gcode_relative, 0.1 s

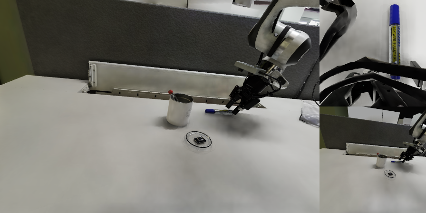R 685 -140 30, -4 48 -88, 100 6 -1, 52. Camera 100 223 311, 89 -8 -45, -4 -99 11

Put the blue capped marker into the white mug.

G91 G1 X-0.1 Y0.9 Z-2.8 A0.0 B0.0 C0.0 S51.5
